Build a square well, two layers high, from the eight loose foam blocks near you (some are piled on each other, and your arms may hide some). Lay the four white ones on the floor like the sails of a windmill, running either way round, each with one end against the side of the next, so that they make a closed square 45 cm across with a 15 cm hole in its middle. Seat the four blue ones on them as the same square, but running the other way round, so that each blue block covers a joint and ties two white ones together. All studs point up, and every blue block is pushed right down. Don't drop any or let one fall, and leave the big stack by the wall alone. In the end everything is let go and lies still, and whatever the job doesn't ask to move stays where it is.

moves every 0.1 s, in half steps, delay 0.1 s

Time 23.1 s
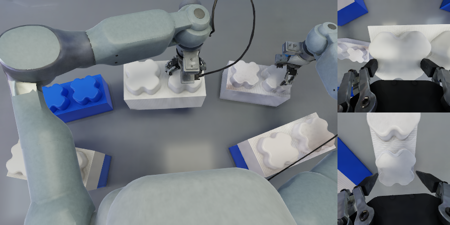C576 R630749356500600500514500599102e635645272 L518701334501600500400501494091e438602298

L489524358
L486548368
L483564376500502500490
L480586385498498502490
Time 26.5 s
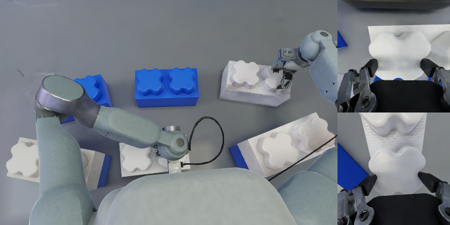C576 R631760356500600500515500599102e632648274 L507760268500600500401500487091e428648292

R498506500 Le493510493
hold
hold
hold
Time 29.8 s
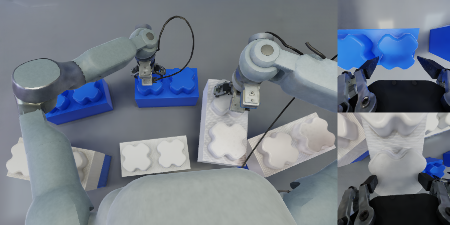C576 R556704311500600501400500507090e637618274 L482750350499600500400499495101e424634294

R472632477496474498490
R469636489496484500490 Le506486505
R474636499496492498490 Le507484507
R473632505498494498490
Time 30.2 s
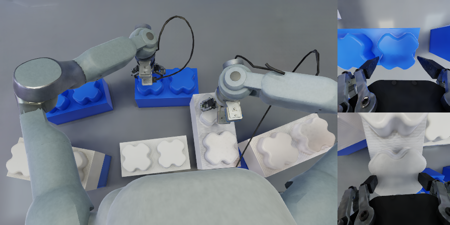C576 R550726308499600501401500490090e632623282 L482750350500600499400500495101e424633294

R479614508
R483596508
R489566509
R493542509
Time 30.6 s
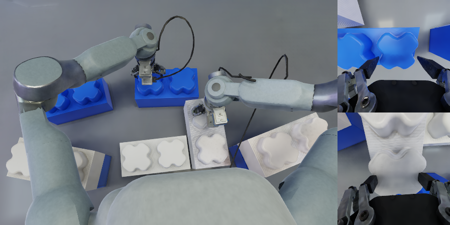C576 R544751310500600500401500487090e622634290 L482750350499600500400499495101e425632295

R497518506
R500506504 Le504488504
Le504488504
hold
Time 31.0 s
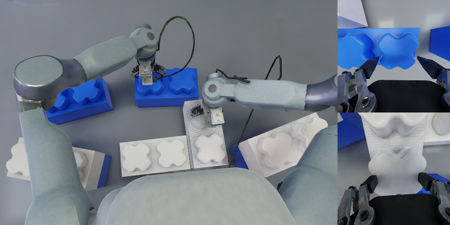C576 R543755310500600500401500487090e620637292 L482750350500600500400500495101e425631295

R500498504
R500498504
hold
R498502502 L500506498
R498506502498498500490 L502512498
R496510500 L502518498
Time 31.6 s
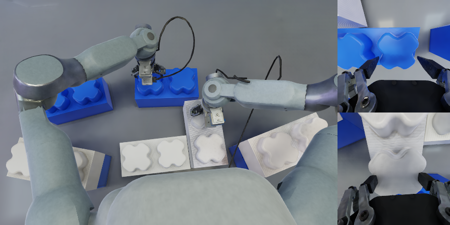C576 R543755311500600500401500487090e620637292 L482750351500600500400500495101e426631295

R496512500 L502520496
R496512498 L500520498
R498510498498500500490 L500520500
R496510498 L498520498
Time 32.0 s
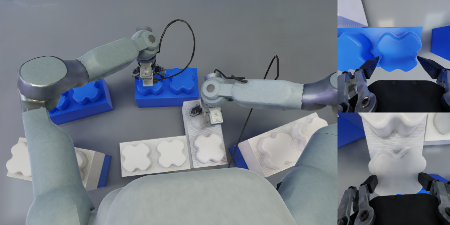C576 R543757311500600499401500487090e618638293 L482754351500600500400500495101e427633295

R494510497 L498520498
R492510495 L500520498
R494508497 L500520498
R494508497 L500520498
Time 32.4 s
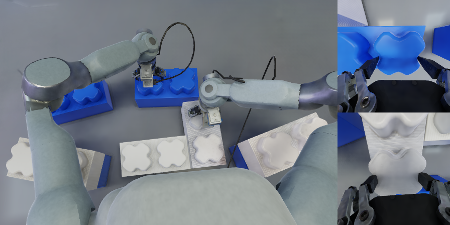C576 R542759310501600499401500487090e617639293 L482757351500600500400500495101e428635296

R494510499 L498520498e510500503
R496510498 L500520498e510500503
R498512498 L498518500
R500508498 L498510500
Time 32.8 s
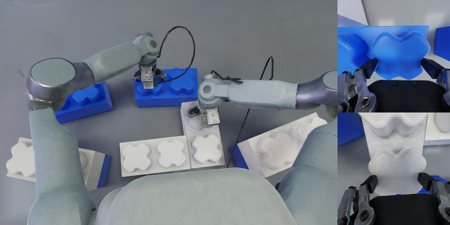C576 R541760310501600499401500486090e616640294 L482761350500600500400500495101e430636296

R500506496 L498506498
R500504496
R500504496
R501502494
R501502494
R500502496
R500502496
R500502496
R500500496498500500514 L500502498500500498460
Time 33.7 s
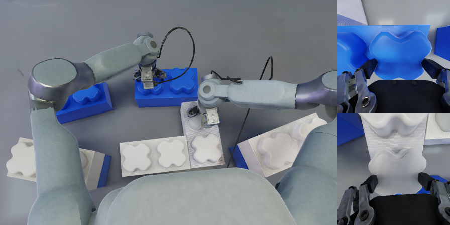C576 R541761311500600499401500487090e616640294 L482762350500600500400500495101e430637296

R500500498498500500512 L500502498500500498460
R500500498500500500510 L500500498498500500469
R500496504 L500500496498500500469
R500480504 L500500498500500500469
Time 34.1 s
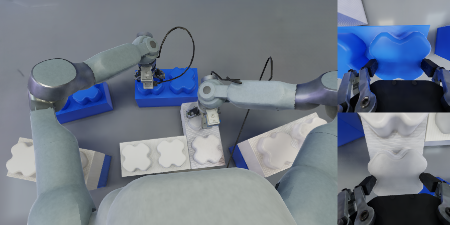C576 R541761310501600498401500487101e616640294 L482762351500600500400500495092e430637296

R500466504 L500500498
R499446506 L500482498
R497434506 L500464500
R507416507502508502500 L501424506500492500490
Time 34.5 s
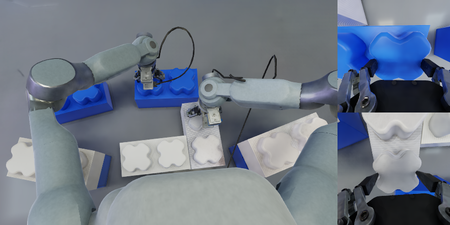C576 R541754309501600498401501487101e619637293 L482760349500600499400500495091e429635296

R519404506502514502500 L505394513500486498490
R548398505504526500500 L510368517502484498490
R564394501504536500500 L511358513504482498490
R579398498504538500500 L514352505504482498490
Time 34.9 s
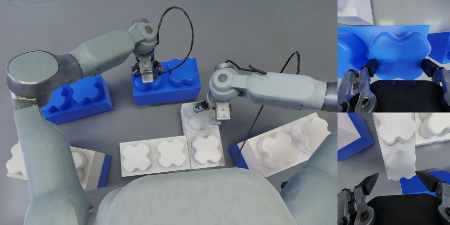C576 R548736308500600497400500502101e628628286 L481740350499600498401499484091e424625295

R582400503504538500500 L515352495502484498490
R591406499504538500500 L519358476502490498490e470430481
R595410498504536500500 L522362460502494498490
R602426488504538500500 L532394425
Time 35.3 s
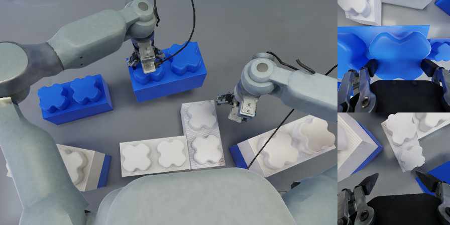C576 R567718307500600498404501529101e642621266 L483713346500600498404499472091e418611292

R608436487504538500500 L539424399504504498490
R615456476504540500500 L544466372502510500490e480448476
R618470470504540500500 L544490364500512500490e492456483
R619488460500540500500 L541508361500512500490
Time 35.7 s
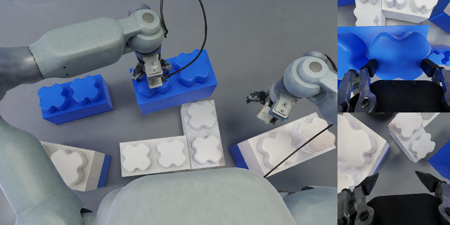C576 R589707302500600499416500554101e650620239 L491701326500600500404500473091e413601287

R619496460500540500500 L538514363500510500490
R621504458502542498500 L541512361500510500490
R621510458502542498500 L543508362500510500490
R617514460500540500500e483466412 L542508364500512500490e538486518
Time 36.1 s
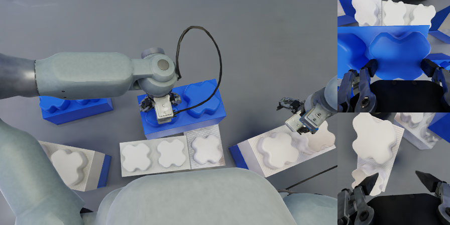C576 R610707294500600499432500573101e651621216 L497704302500600500403500476091e413599287

R617518460500540500500e483450430 L540510367498512500490e550490525
R604516463498534498500 L532512389500510500490
R588516467498528498500 L528512406500508500490
R556512482500520500500 L521510434
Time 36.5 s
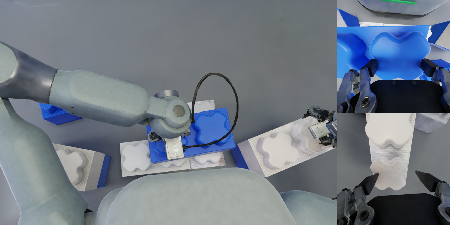C576 R634711286500600500455500589101e647615200 L505707276500600500402500482091e423598292

R540508484500514500500e493466489 L515506455
R519504494500506500500e496468500 L508502481
R513500495 L505498492
R504498500
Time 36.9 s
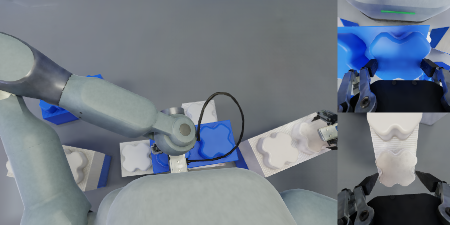C576 R640713283499600499462500593101e646611198 L507708268499600499401499484091e428599295

R502498502
R502498504
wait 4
L500508500
L500516500
L498520498
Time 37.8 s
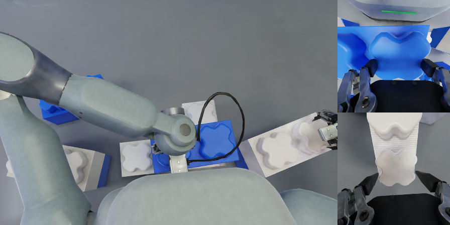C576 R640712283499600499462500593101e646611198 L508709268500600500401500484091e428600295

L498522498
L500522502
L500522502
L500520502
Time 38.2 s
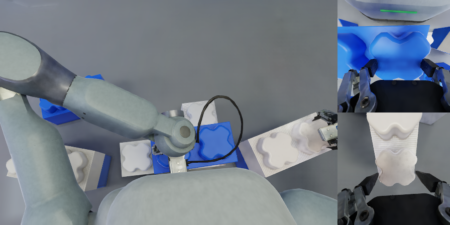C576 R640712283499600499462500593101e646611198 L508712267500600499401500485091e429602296

L498522502
L498522502e498528504
L498522502e496530504
L500522502
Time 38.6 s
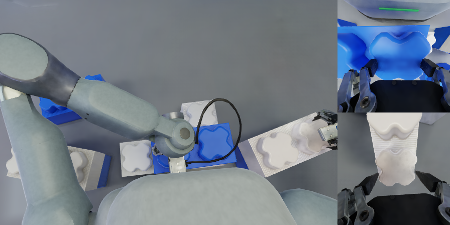C576 R640712283499600499462500593101e646611198 L508716267500600500401500485091e430605297

L500522502
L498522502
L498522502
L498522502e496532502
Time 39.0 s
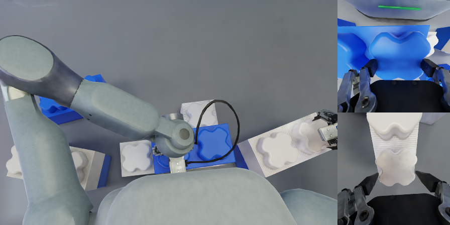C576 R640712283499600499462500593101e646611198 L508720267500600499401500485091e430609297

L500522502e494536501
L500520500
L500520500
L498514502
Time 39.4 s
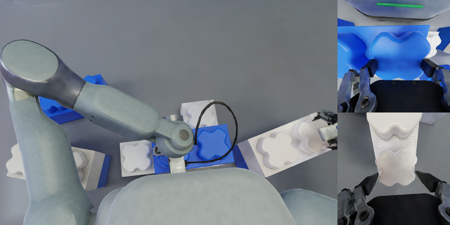C576 R640712283499600499462500593101e646611198 L508724267500600500401500485091e430613298

L498510502
L500500500
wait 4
L500502500500500500514
L500502500500500500511
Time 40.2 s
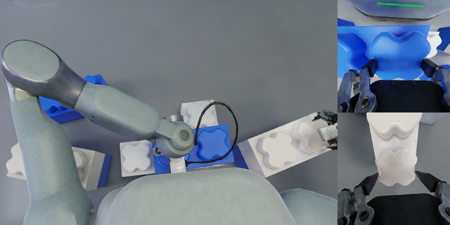C576 R640712283499600499462500593101e646611198 L508724267500600500401500484091e430614298

L498500500500500500509
hold
L498484500e488502497
L498468500e486494495
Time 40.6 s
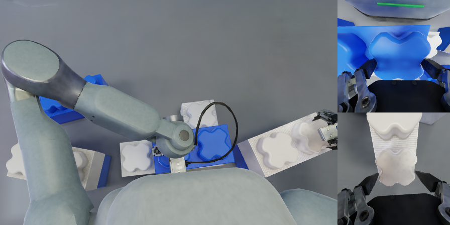C576 R640712283499600499462500593101e646611198 L508723267500600500401500484101e430613298

L504446500
L502432500
L493434507502498498500
L481444508502496498500
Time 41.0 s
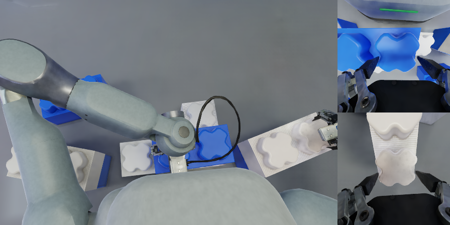C576 R640712283499600499462500593101e646611198 L508713267500600499401499483101e426609295

L440468518500484500500e424454456
L407486526500476500500e391460430
L376498531502470500500
L371502527502466500500
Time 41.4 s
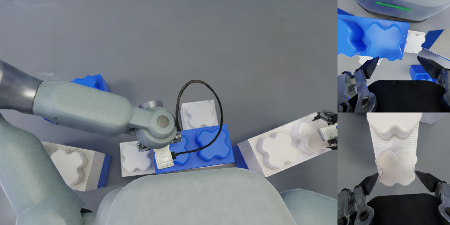C576 R640712283499600499462500593101e646611198 L497708271500600499404500473101e413603288

L365500520500464502500
L365498518498466502500
L364496510500466500500
L365496504500464500500
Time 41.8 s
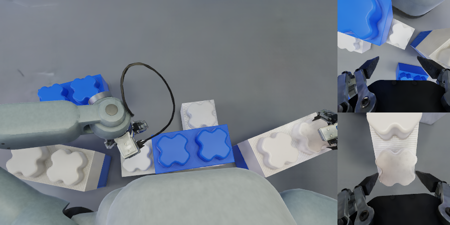C576 R640712283499600499462500593101e646611198 L467708277500600500414500448101e385604256

L369496488500464500500
L369496482500464500500
L370496474500464498500
L370498472502462498500
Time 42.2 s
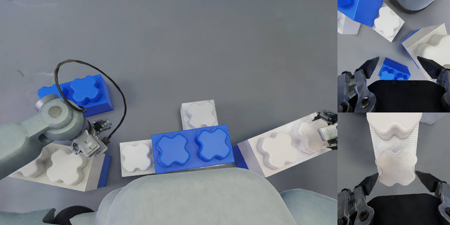C576 R640712283499600499462500593101e646611198 L442707275499600499428499431101e372613223

L373500469502462500500
L373500469502464500500
L365502466500464502500
L361506463498462502500
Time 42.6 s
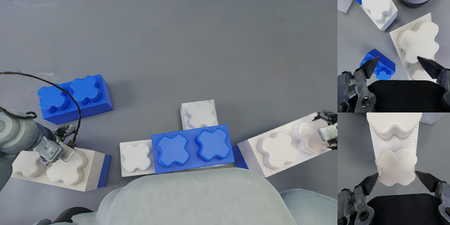C576 R640712283499600499462500593101e646611198 L413707268500600500450500414101e377626187

L367512466500464500500
L369516468500464500500e524460448
L386518472500468500500e513444469
L399516469498474502500
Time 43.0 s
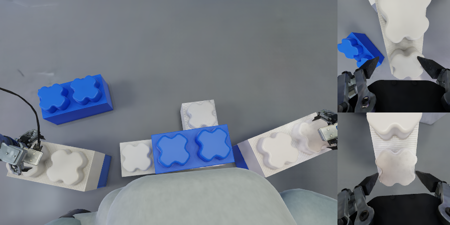C576 R640712283499600499462500593101e646611198 L391710263501600500470501405101e383624173

L432514477498482502500
L455510487500488500500e502468498
L481506494e500470502
L489502493
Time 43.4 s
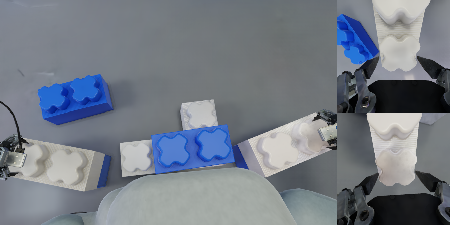C576 R640712283499600499462500593101e646611198 L376713258501600500483500401101e384617171

hold
hold
hold
L498506502
L498514502
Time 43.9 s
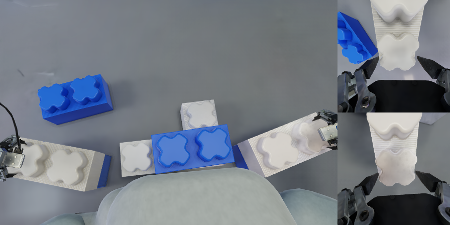C576 R640712283499600499462500593101e646611198 L375713258501600500483500401101e384616171

L498520498
L500520498e495476510
L500520498e495472512
L498520496
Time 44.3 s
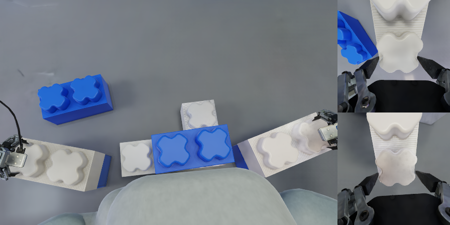C576 R640712283499600499462500593101e646611198 L375716259501600500483500401101e383614173

L498520496
L500520496
L500520496
L500522498
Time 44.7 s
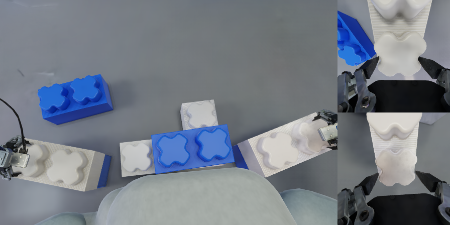C576 R640712283499600499462500593101e646611198 L375720259501600500483500401101e382612175

L498522498e495488512
L500520498e495486512
L500512498
L500504498
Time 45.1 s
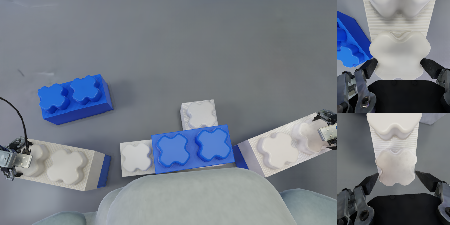C576 R640712283499600499462500593101e646611198 L375724258501600500483500401101e381611177

hold
hold
L500500500500500502460
L500502500500500502460
